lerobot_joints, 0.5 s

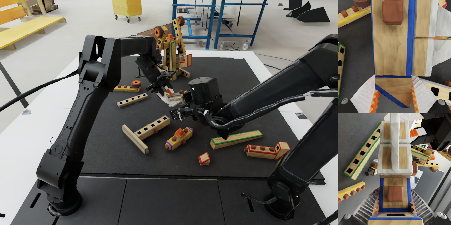R joints 51 87 30 33 35 -97, 332 -67 170, 93 15 -33, 25 40 88, 31. L joints -20 144 130 -83 43 103, 389 10 124, -35 -60 -72, -86 52 -2, 31. Camera -218 11 557, 77 0 -64, 1 -100 1
{"right_j1.pos": 51.3, "right_j2.pos": 87.2, "right_j3.pos": 29.7, "right_j4.pos": 33.1, "right_j5.pos": 35.0, "right_j6.pos": -97.2, "right_grip.pos": 35, "left_j1.pos": -20.0, "left_j2.pos": 143.8, "left_j3.pos": 129.6, "left_j4.pos": -83.3, "left_j5.pos": 42.9, "left_j6.pos": 103.4, "left_grip.pos": 34}

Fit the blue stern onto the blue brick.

{"right_j1.pos": 51.3, "right_j2.pos": 87.3, "right_j3.pos": 29.4, "right_j4.pos": 32.4, "right_j5.pos": 34.6, "right_j6.pos": -97.0, "right_grip.pos": 22, "left_j1.pos": -20.4, "left_j2.pos": 139.3, "left_j3.pos": 123.0, "left_j4.pos": -75.5, "left_j5.pos": 44.4, "left_j6.pos": 99.7, "left_grip.pos": 70}
